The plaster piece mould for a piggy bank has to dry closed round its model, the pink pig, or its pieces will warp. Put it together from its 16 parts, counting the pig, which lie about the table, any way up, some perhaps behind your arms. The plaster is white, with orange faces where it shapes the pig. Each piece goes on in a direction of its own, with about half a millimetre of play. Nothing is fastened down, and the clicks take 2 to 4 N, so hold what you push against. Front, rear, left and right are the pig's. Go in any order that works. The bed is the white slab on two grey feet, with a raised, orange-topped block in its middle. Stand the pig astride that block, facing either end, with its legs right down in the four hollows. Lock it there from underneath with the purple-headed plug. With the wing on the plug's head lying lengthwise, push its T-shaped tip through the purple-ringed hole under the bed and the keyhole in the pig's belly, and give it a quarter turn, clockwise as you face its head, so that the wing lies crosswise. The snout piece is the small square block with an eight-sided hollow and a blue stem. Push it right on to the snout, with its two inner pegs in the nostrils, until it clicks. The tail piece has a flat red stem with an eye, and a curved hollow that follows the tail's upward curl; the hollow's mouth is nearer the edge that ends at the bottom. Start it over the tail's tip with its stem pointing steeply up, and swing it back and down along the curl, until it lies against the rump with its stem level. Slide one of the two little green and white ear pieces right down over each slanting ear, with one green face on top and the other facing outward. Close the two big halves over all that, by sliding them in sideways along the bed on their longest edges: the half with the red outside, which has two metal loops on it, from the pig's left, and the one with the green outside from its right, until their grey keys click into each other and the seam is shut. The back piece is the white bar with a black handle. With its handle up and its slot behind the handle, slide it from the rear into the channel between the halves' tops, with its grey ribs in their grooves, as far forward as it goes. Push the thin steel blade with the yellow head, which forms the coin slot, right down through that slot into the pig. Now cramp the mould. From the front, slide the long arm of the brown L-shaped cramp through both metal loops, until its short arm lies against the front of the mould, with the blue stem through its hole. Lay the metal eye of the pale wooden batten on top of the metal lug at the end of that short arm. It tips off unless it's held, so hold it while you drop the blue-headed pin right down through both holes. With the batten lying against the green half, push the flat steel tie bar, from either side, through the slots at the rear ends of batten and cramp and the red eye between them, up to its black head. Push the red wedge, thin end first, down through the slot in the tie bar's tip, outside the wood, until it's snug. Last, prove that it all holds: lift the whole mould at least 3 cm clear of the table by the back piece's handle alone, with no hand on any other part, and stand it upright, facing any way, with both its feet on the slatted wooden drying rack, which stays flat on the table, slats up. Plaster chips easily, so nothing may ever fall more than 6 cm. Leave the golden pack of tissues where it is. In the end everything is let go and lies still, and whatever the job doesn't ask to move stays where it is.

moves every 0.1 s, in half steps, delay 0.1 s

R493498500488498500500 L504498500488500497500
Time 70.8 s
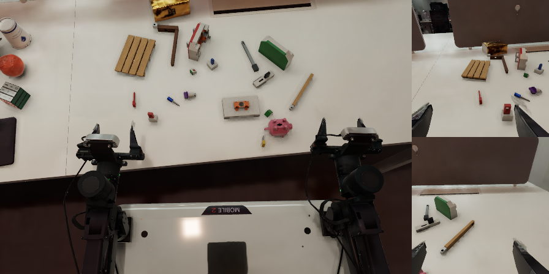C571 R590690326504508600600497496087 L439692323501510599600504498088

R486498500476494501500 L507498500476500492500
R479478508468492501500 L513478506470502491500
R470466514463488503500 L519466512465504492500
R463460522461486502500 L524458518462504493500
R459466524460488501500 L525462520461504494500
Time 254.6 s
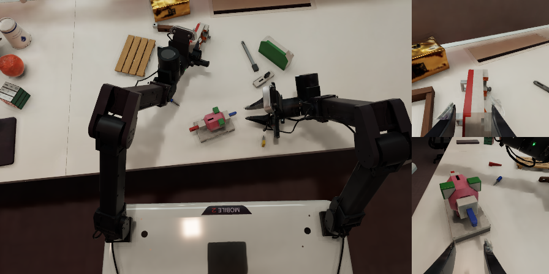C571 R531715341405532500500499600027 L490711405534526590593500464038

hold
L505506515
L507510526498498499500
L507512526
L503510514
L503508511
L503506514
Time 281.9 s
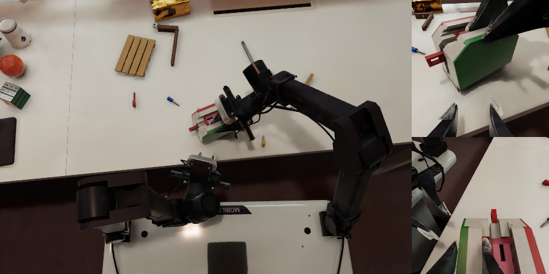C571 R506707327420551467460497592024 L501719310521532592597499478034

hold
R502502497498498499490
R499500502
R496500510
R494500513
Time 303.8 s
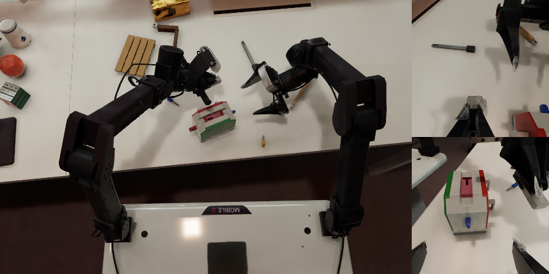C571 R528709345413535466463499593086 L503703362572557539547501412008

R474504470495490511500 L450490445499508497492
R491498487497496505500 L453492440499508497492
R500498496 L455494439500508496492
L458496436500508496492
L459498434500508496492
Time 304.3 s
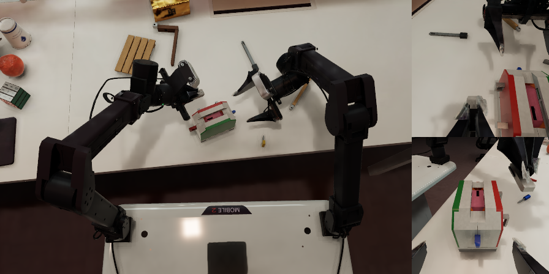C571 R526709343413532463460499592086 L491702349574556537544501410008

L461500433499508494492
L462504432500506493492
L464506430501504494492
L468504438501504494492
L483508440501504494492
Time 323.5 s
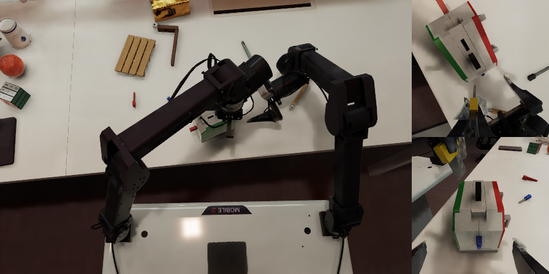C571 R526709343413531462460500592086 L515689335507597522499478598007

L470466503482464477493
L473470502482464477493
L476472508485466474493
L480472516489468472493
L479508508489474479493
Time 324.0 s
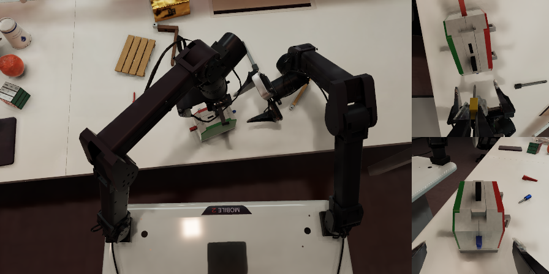C571 R526709343413531462460500592086 L508683338521597515468493594007

L480540494490482486493
L482550491491488492493
L495524497495492492493
L499516497499496494493
L497520493
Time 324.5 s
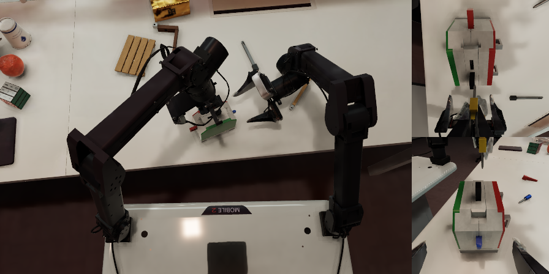C571 R526709343413531462460500592086 L505691337524596512460498592007

L496524491
L499516494498498499493
L499510497
L498510496
L496514495
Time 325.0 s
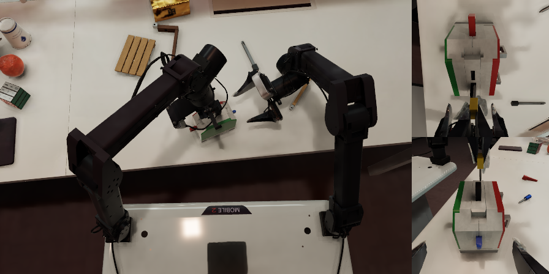C571 R526709343413531462460500592086 L505697336523597511460499592007

L496510495
L498508496
L498504496
hold
L498496499
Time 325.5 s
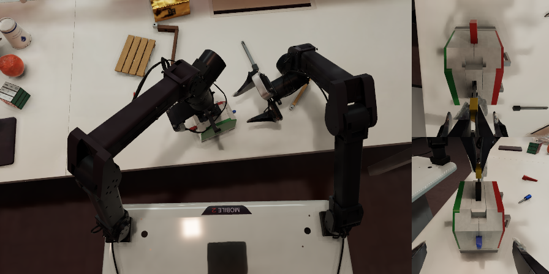C571 R526709343413531462460500592086 L504700336523597511460499592007

L498494499
L499494497
L499496497
hold
hold
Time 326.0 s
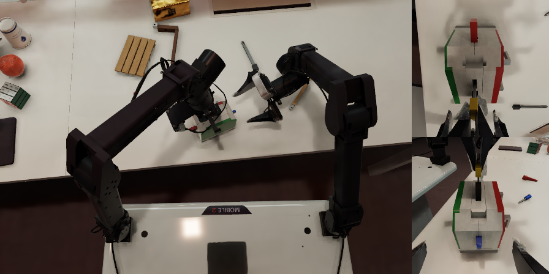C571 R526709343413531462460500592086 L504699335524596511460499592007

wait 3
L500502500498498499493
L501504503
L501506503
L501510503
L502514501
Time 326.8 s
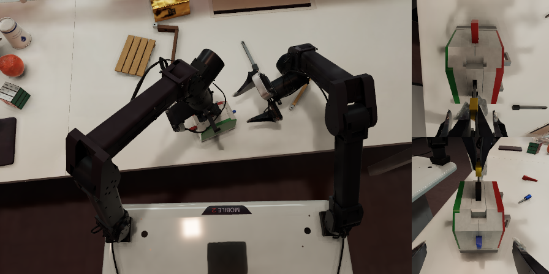C571 R526709343413531462460500592086 L504699335524596511459500591007

L502516501498500499493
L502512501
L502508501
L502506501
L502504501
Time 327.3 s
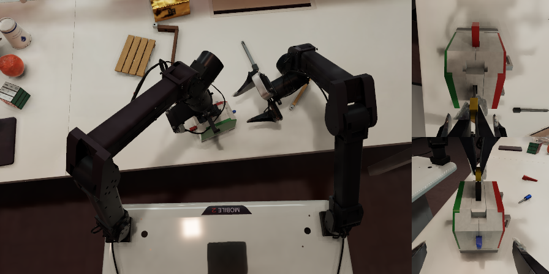C571 R526709343413531462460500592086 L504701335525596510459501591007

hold
L502504501
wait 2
L502506501
L503508502
L503512502
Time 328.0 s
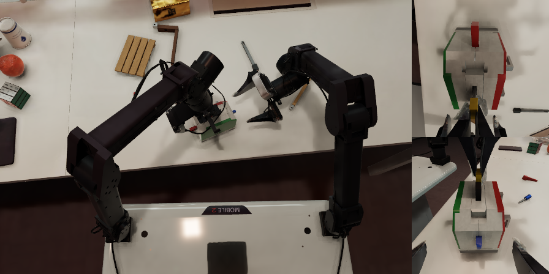C571 R526709343413531462460500592086 L504702335525596510459501591007

L502514501
L501510503
L501510503
L500512500
L500512500
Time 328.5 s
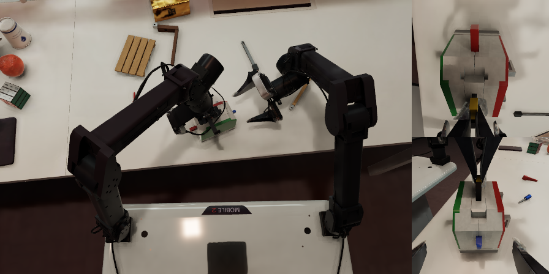C571 R526709343413531462460500592086 L504705335524596510459501591007

L500506500
L500502500
hold
hold
hold
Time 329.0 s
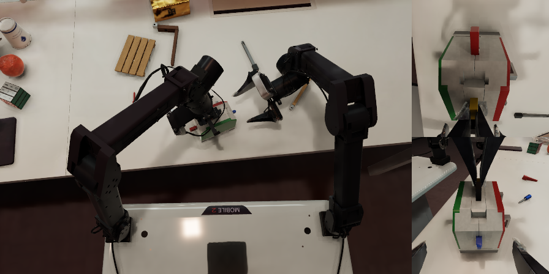C571 R526709343413531462460500592086 L504706335525596510459501591007

hold
L500502500499500502514
L500502500499500502513
L500502500499500502510
hold
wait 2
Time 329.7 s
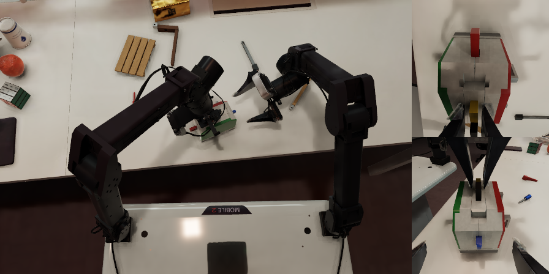C571 R526709343413531462460500592086 L504706335524597509459501591019

L497488498
L492478495
L489456495
L486438496501500498500
L490456496
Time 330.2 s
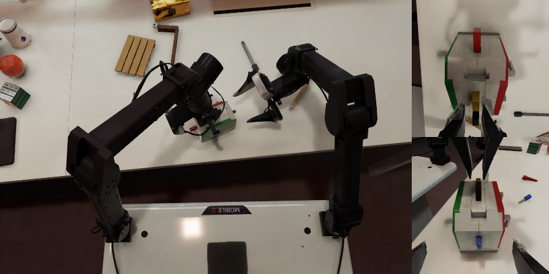C571 R526709343413531462460500592086 L503698335524596510458501591019

L493484496
hold
hold
hold
L502500515508512498507
L506502532517522499507
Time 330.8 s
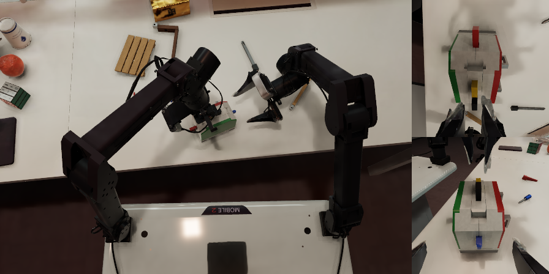C571 R526709343413531462460500592086 L502697335525596510460500592021

L509508550524532499500
L506514558527534503500
L503514563530536505500
L501512562532536506500
L500510564532536508500
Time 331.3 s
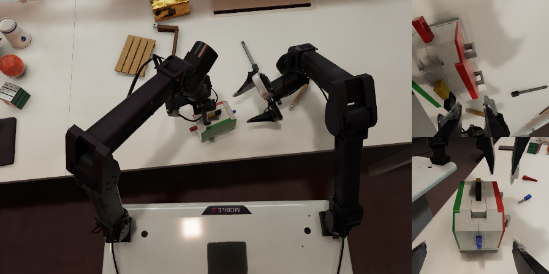C571 R526709343413531462460500592086 L503699347529593522485482597025

L497512564531534510500
L496510563530534512500
L496506566533534511500
L495504565534534514500
L494504567534534514500
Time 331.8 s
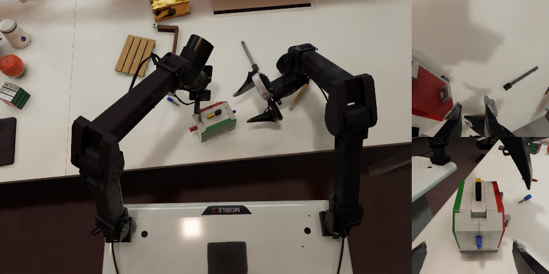C571 R526709343413531462460500592086 L502702360529589534513461591025

L490506565533532516500
L490504565534530517500
L490504565535530520500
L489506564534530521500
L485510561533530523500
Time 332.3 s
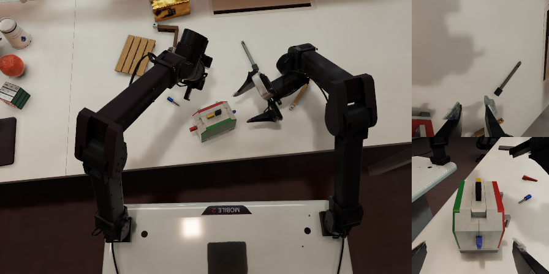C571 R526709343413531462460500592086 L500705373528584547539445574025

L482508562533528523500
L481508561532526525500
L479508560532526525500
L478508557532526527500
L477508556532526527500
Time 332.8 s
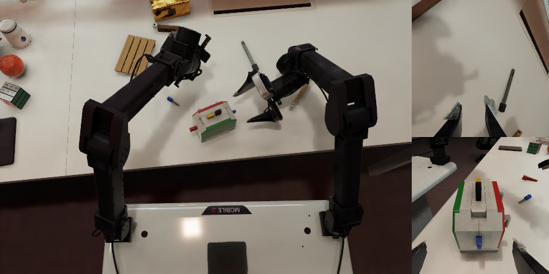C571 R526709343413531462460500592086 L495709387525576560566441547025

L475508555533524530500
L473510554533522530500
L472508553532520532500
L471508550531520533500
L469508549531520533500
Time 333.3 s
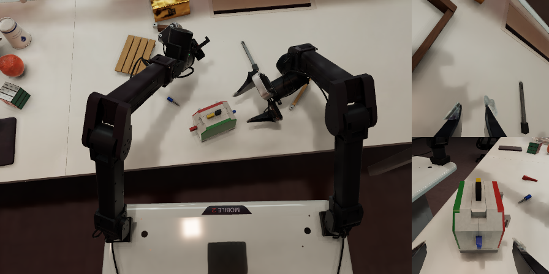C571 R526709343413531462460500592086 L489712396521568570583450524025

L469508546530518535500
L465508544528516534500
L465506542528516534500
L464508539527516536500
L462508535526514538500
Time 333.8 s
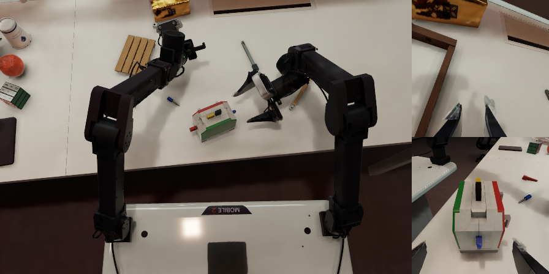C571 R526709343413531462460500592086 L482717405515559579596471503025

L461510532524512536500
L463510533523510535500
L475504525517506522500
L487502525512504515500
L492500528509502508500
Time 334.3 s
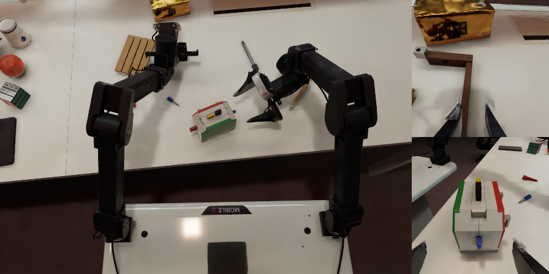C571 R526709343413531462460500592086 L474721410510553584599492494025

L494502529509500508500
L495500527508500505500
L494496525510500504500
L493494522508500503500
L496494521508500503500
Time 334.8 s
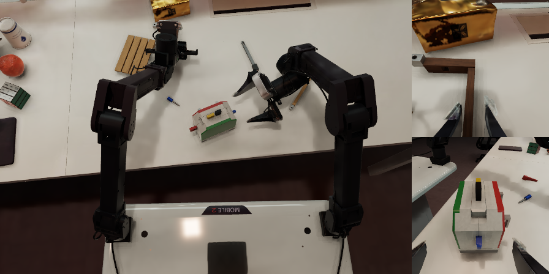C571 R526709343413531462460500592086 L473724414509552585600496492025

L498494522507500504500
L497496520507500504500
L497494512506500501500
L496492507
L497490508507498500500
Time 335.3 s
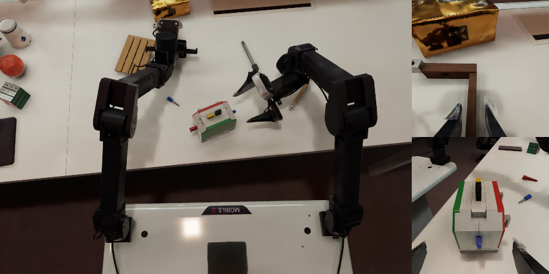C571 R526709343413531462460500592086 L473725416508551586600499491025

L500490507507500500500
L499490506
L500492504
L500494504
L499496502
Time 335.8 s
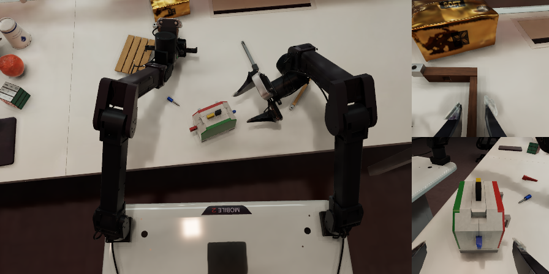C571 R526709343413531462460500592086 L473724417508549587600499491025

hold
hold
hold
hold
L499506513
L500512526
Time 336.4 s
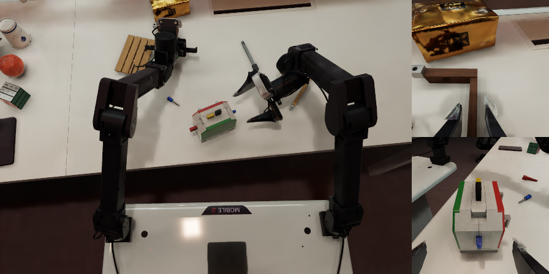C571 R526709343413531462460500592086 L473724418508548587600499491025

L498516529497498501500
L499512516
L500508512
L501506513
L503508514
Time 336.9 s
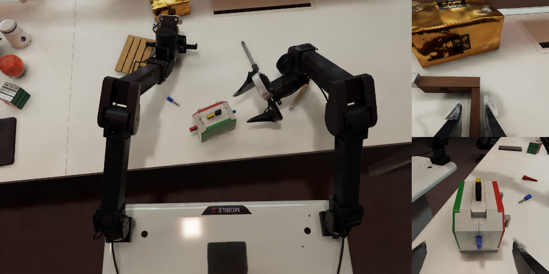C571 R526709343413531462460500592086 L473726423507549587600499492025

L501508513
L501508513
L500508514
L501506510
L502504504
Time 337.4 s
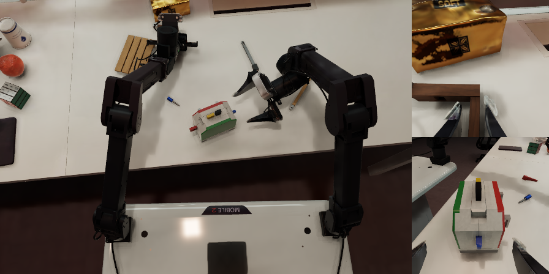C571 R526709343413531462460500592086 L473728426507549587600499493025

hold
hold
hold
hold
L503500499500502500475
L501500498500502500475
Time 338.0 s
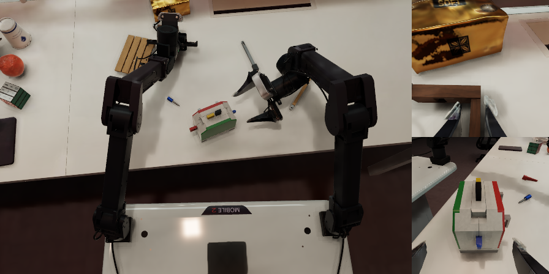C571 R526709343413531462460500592086 L473728426507549587600499492013

L500500500500500500487
L500500500500500500491
L500500500500500500491
L500500500500500500491
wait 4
R503516514499508490460 L504476500499500494491
R505534529497516482460 L507450500499500490491
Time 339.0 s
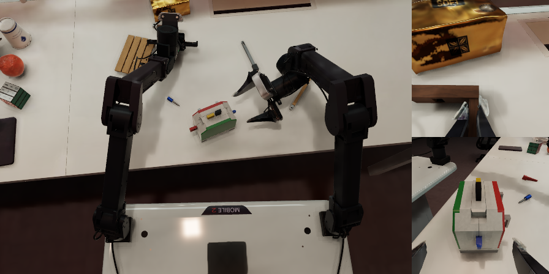C571 R526710343413532463461501592073 L473728426507550587600499492009

R512542541497526475460 L522438499501500475491
R516540546495532474472 L533426504506498461491
R518534551496538476484 L537442504505498454491
R517528553497540479494 L541456502501498453491
R516520557496542483500 L542462500501498453491
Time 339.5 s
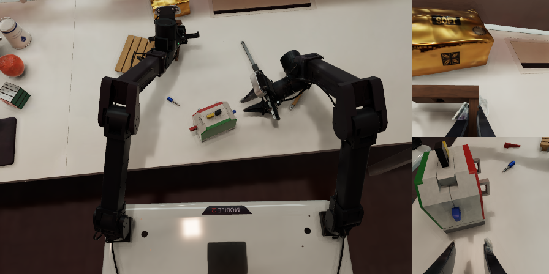C571 R530720351414547482485511598026 L479720426519548586596473494009

R515514559496544488500 L543460499499500452491
R515510559495544492500 L542458498499500452491
R515504559498546496500 L542456498499500452491
R515498559498546499500 L542456498498502454491
R517494560501546503500 L542456493496502453491
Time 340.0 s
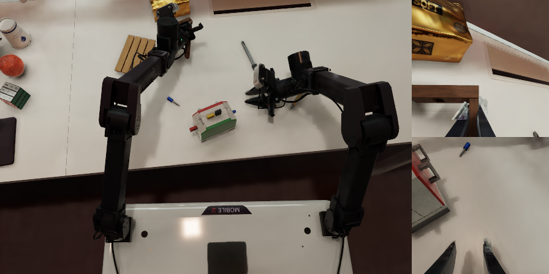C571 R533724361416553507519517597026 L488715425534542584581441497010

R516488557500546507500 L540456492494504454491
R517484556501546510500 L540456492494504454491
R517478553502544515500 L541458490491504454491
R518474551503542518500 L541456490491504454491
R519468545503540521500 L542458489490506456491
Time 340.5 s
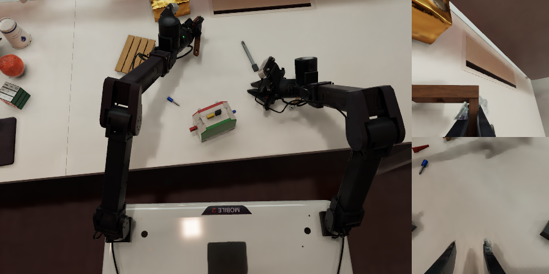C571 R537724370419548533548524584026 L496711422549536580556417503010

R520462540503540521500 L541458488490506456491
R519458533504538524500 L539460487487508457491
R520454532505536526500 L538462484487508457491
R524452526505534529500 L538466481484508457491
R523450524505534529500 L538468481483510459491
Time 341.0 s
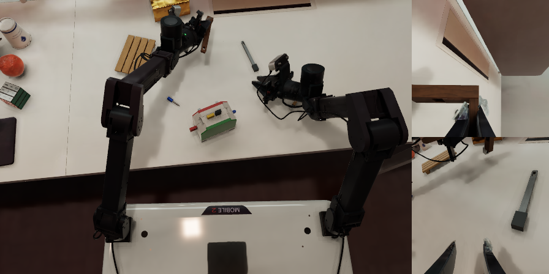C571 R541719374423536553564536568026 L505706419562528573527405513010

R493462538506526525500 L536472480482510461491
R462474557509518520500 L533474481483510463491
R458484549508510514500 L526482485488508474491
R483488527505506508500 L526486481485510474491
R501484517507506504500 L528490478480510471491
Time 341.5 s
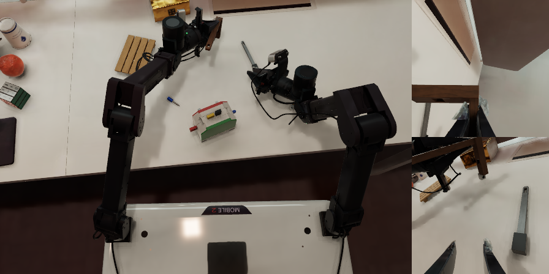C571 R536717381426527561566544561026 L511702415572520566504403525010

R504484512508506503500 L533492473476514466491
R503486511507504500500 L536492473475514465491
R504486509507504500500 L532492471473516467491
R502488508506504501500 L530492471472516469491
R502488508506502501500 L528492470471516470491
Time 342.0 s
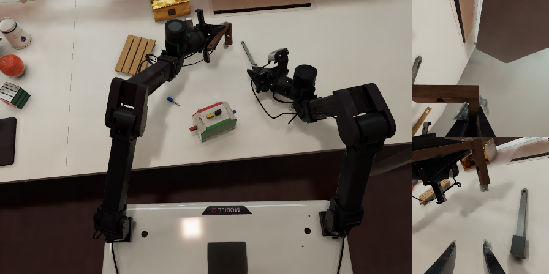C571 R536716382427526563567544560026 L518701410583514555485412545010

R500490504 L529494469470516472491
R501496503 L526494469474516474491
L524494473476514478491
L518496478480512483491
L511496486487508490491
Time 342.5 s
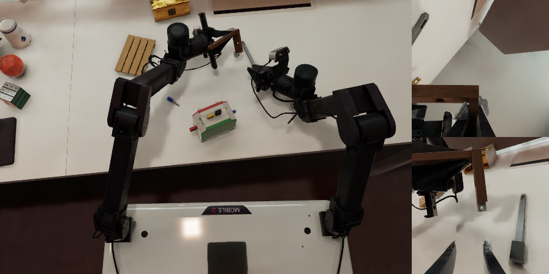C571 R536715382427524564567543561026 L523701404589508544475427564010

L510496485489508491491
L510496485489508491491
L513496482487508490491
L513498482487508490491
L512498484489508491491
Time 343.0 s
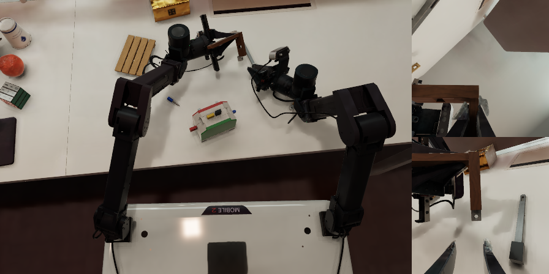C571 R536715382427524564567543561026 L524700401592506539474435572010

L506498490494506494491
L503498495
L502498497
hold
hold
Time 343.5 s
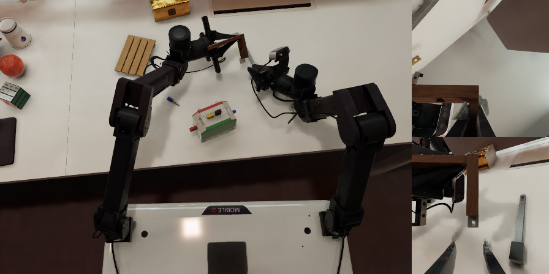C571 R537715382427524564567543561026 L525700400593505537474438574010

hold
hold
hold
R489504510499502497500
R479508518
R474512519
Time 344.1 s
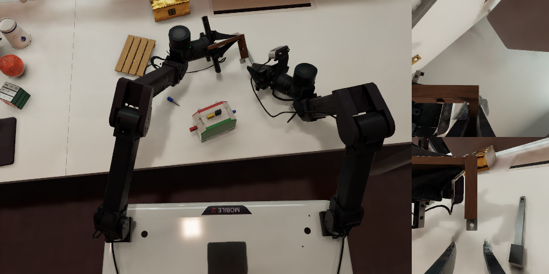C571 R535715385427524564567542561026 L525700400593505536474438574010

R485512509
R489510507
R487508509
R485508509
R486508508
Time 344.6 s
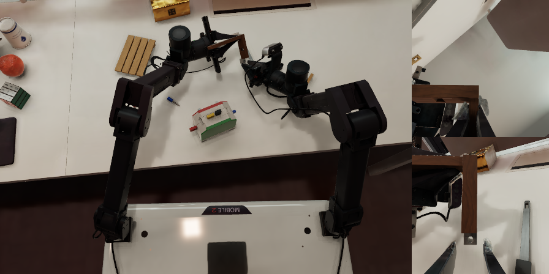C571 R531716387427524564568542561026 L525700400593505536474438574010

R487508509
R489508507
R491508504
R494506501
R496506500
